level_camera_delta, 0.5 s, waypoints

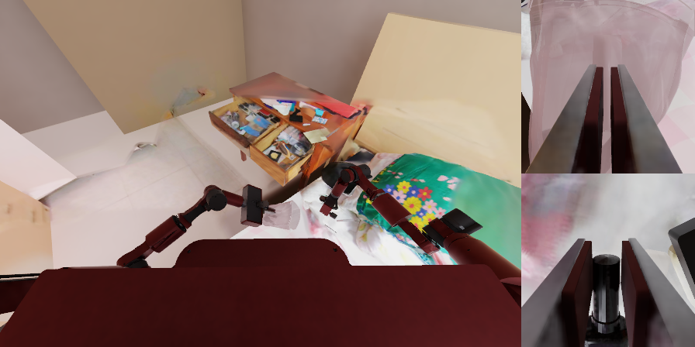R 344 862 449, -3 100 -2, 62 3 78, 14. L 47 719 366, 79 62 5, 0 8 -100, 3. Base. Camera 938, 0 78 63, 100 0 0

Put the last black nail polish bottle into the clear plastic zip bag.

R447449480491530526486 L500500500500500500497 B500500500
